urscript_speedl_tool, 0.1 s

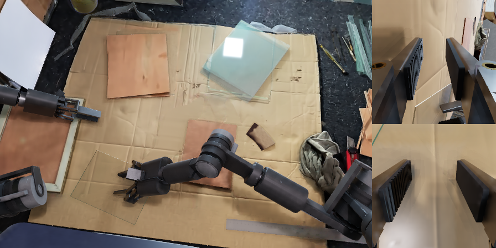R -182 951 277, -69 72 9, 14 0 99, 45. L -274 930 480, 89 45 -3, 45 -89 -2, 23. Camera 975, 0 90 44, 100 0 0

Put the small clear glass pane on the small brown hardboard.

speedl(in_tool([-0.010, -0.070, -0.008, 0.01, -0.03, -0.02]), a=5) # right
rq_move(96) # right
speedl(in_tool([0.000, 0.000, 0.000, 0.00, 0.00, 0.00]), a=5) # left
rq_move(174) # left
